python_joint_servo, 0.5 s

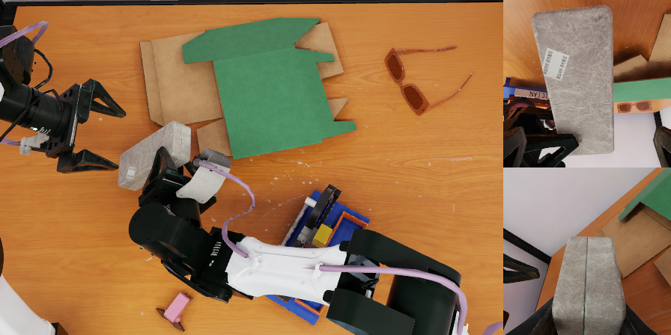R joints 68 120 73 25 54 66, 315 135 142, 95 22 -22, -1 -70 -72, 36. L joints 7 107 91 -80 43 -79, 342 226 158, 0 -69 -73, 100 -2 1, 90. Camera -7 -6 850, 40 2 -92, 0 -100 -2
right.servo_j([1.195, 2.096, 1.274, 0.433, 0.939, 1.145])
right.gripper.move(0.036)
left.servo_j([0.119, 1.875, 1.592, -1.394, 0.758, -1.385])
left.gripper.move(0.090)

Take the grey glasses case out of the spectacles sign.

right.servo_j([1.196, 2.117, 1.293, 0.518, 0.985, 1.124])
right.gripper.move(0.000)
left.servo_j([0.123, 1.883, 1.607, -1.395, 0.734, -1.407])
left.gripper.move(0.091)
